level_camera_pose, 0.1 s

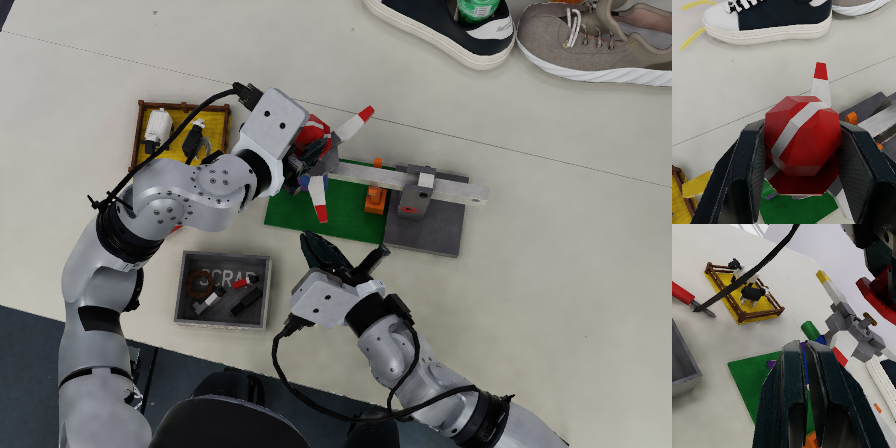R -31 782 220, -58 19 79, 60 -56 57, 3. L -32 743 336, 53 53 66, 77 1 -63, 36. Camera 947, 0 96 29, 100 0 0
R492695305442519579560444557003 L492686334553553566577501437036

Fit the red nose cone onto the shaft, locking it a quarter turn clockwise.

L494685333555552566576502435025
